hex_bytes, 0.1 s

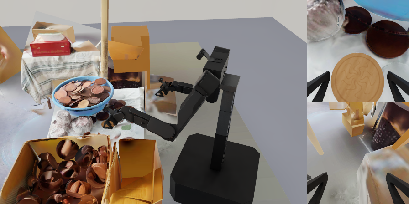R 47 1345 2135, -73 54 42, 41 -15 90, 99. L -294 1213 1533, -66 71 27, 37 0 93, 98. Base. Camera 1229, 0 56 83, 100 0 0

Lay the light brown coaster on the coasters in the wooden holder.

80080080080080080001D800800800800800800053800800800
